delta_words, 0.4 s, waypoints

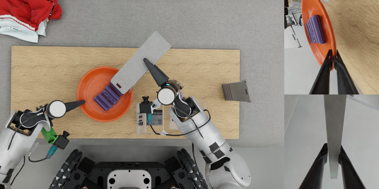R 41 661 77, -63 3 78, -28 -94 -19, 16. L -137 721 -27, 78 56 27, -53 83 -19, 4. Camera 830, 4 100 0, 100 -4 0

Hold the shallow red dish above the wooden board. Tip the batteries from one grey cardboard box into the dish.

R right 27 down 5 away 27 tipnear 15 cw 2 tipleft 7 close 2 L right 0 close 4
